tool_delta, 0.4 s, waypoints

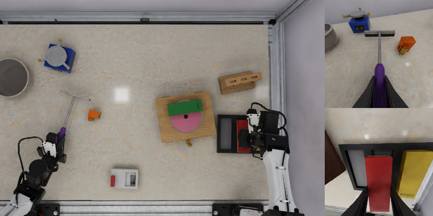R 326 1171 -57, -11 99 5, 99 11 -3, 44. L -379 1180 -54, 23 51 83, 96 1 -28, 20. Camera 1230, 1 100 5, 100 -1 0

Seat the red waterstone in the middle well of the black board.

R500500500500500500456 L519461533495508502480
